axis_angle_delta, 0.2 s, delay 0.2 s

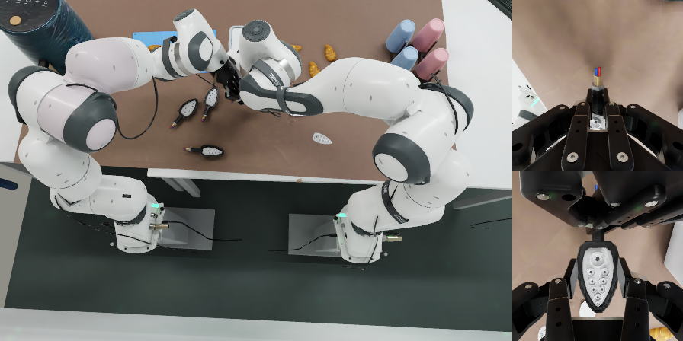R 387 -1 107, 0 3 -100, 100 7 0, 45. L 386 40 72, -33 -46 -82, 93 -3 -36, 15. Camera -142 -28 1145, 24 1 -97, 4 -100 0

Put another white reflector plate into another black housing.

right position: 0.8 -1.9 3.8; rotation: 0.86 0.28 0.42 0.8; gripper: 5.7
left position: 0.0 0.0 0.0; gripper: 0.0
